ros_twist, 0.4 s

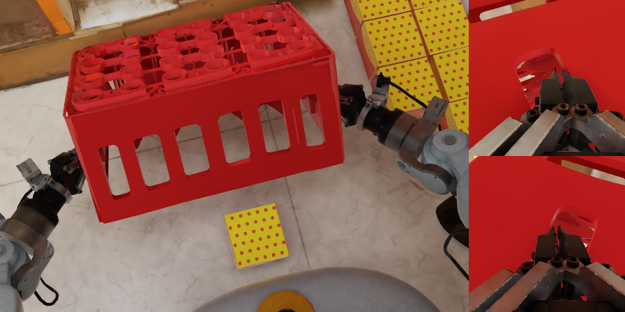R 513 -158 185, 75 60 -27, -33 -1 -94, 3. L 509 247 186, 73 -62 -28, 34 -3 94, 4. Camera 162 73 1227, 23 -6 -97, -24 -97 0

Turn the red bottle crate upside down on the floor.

right_twist: {linear: {x: 0.003, y: 0.002, z: -0.053}, angular: {x: -0.01, y: -0.54, z: 0.03}}
right_gripper: {position: 0.015}
left_twist: {linear: {x: -0.005, y: 0.007, z: -0.053}, angular: {x: 0.00, y: -0.53, z: 0.09}}
left_gripper: {position: 0.015}
